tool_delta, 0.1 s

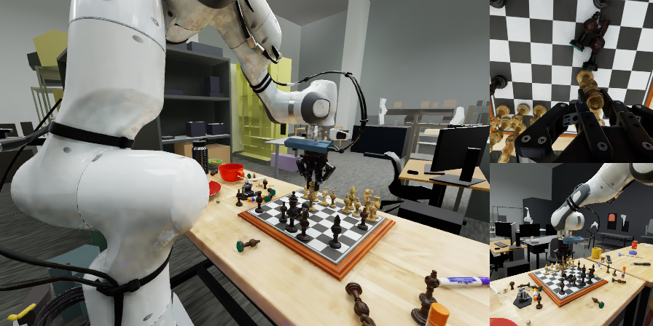R 237 258 663, 0 100 0, -66 0 75, 26. Camera 370, 0 25 97, 100 0 0

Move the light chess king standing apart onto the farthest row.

R502500494500500500474
